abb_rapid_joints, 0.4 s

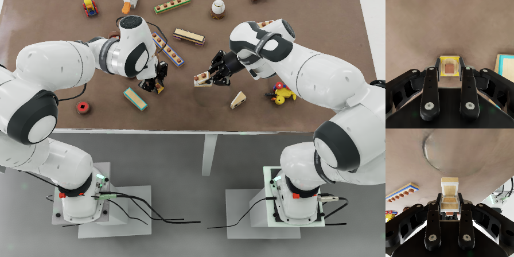R joints 5 -18 26 -151 69 132 65, 342 -73 92, -4 65 -76, -100 -8 -1, 32. L joints -22 -8 -18 -146 -19 138 107, 339 118 18, -11 -14 -98, -77 64 -1, 30. Camera -275 -21 1153, 36 0 -93, 1 -100 0
T_ROB_R: MoveAbsJ [4.6,-17.6,25.6,-150.8,69.3,132.1,65.4], vmax, fine, tool0;
T_ROB_R: g_MoveTo 31.7;
T_ROB_L: MoveAbsJ [-21.9,-7.7,-18.5,-145.9,-18.7,137.6,106.7], vmax, fine, tool0;
T_ROB_L: g_MoveTo 30.5;

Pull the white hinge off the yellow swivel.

T_ROB_R: MoveAbsJ [4.6,-17.5,25.5,-150.7,69.2,132.0,65.2], vmax, fine, tool0;
T_ROB_R: g_MoveTo 0.0;
T_ROB_L: MoveAbsJ [-22.4,-6.9,-18.1,-145.7,-18.8,138.3,107.5], vmax, fine, tool0;
T_ROB_L: g_MoveTo 0.2;
